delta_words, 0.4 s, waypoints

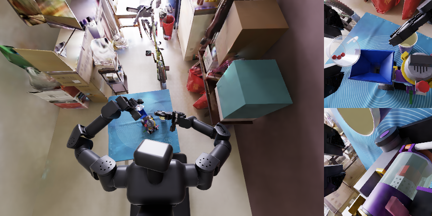R -59 1162 393, -81 46 36, -58 -70 -42, 16. L -194 1010 400, 23 92 31, -74 37 -56, 43. Camera 1341, -1 94 35, 100 1 0

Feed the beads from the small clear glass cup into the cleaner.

R right 0 tipright 1 open 1 L right 2 near 4 tipaway 14 tipleft 6 close 43
